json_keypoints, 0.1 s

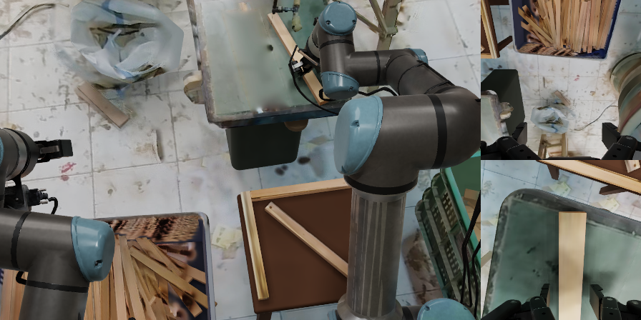R 714 -222 20, 25 7 -97, -26 97 0, 50. L 366 367 411, 47 0 -88, 0 100 0, 87. Camera -167 101 1347, 44 -7 -89, -16 -99 0
{"right": {"points": [684.7, -229.5, 135.9, 723.4, -255.3, 19.9, 705.4, -187.9, 19.9]}, "left": {"points": [310.6, 367.4, 517.7, 366.6, 420.6, 411.4, 366.2, 313.5, 411.6]}}

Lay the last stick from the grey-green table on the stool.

{"right": {"points": [683.8, -229.3, 131.7, 718.0, -238.5, 15.7, 708.9, -204.3, 15.6]}}
